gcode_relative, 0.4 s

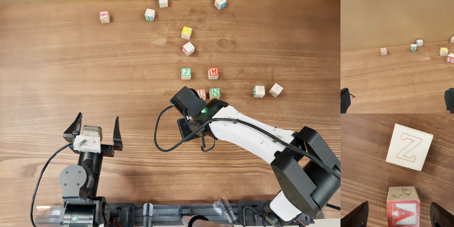R 254 -31 36, 18 6 -98, 29 -96 -1, 59. L 243 232 181, 99 -11 -8, -12 -99 -7, 94. Camera 21 46 902, 31 0 -95, -2 -100 0

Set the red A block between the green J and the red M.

T1 G91 G1 X1.3 Y1.2 Z-4.6 A-0.1 B-0.1 C0.2 S59.7
